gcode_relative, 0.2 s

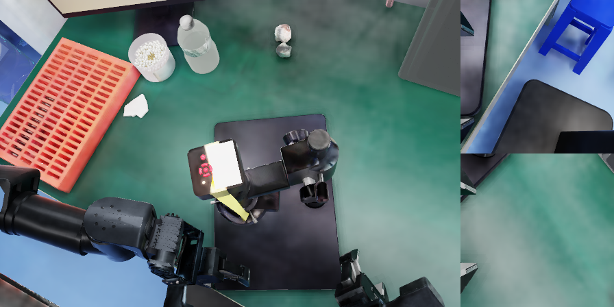R 289 -236 53, 60 3 -80, -47 -80 -38, 74. L 161 2 30, -11 -44 -89, -41 84 -36, 85. Camera 222 -145 850, 22 30 -93, 40 -90 -19

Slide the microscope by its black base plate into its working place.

T1 G91 G1 X-18.9 Y8.0 Z-5.0 A1.0 B2.2 C-4.1 S80.2
T2 G91 G1 X0.0 Y0.0 Z0.0 A0.0 B0.0 C0.0 S80.1
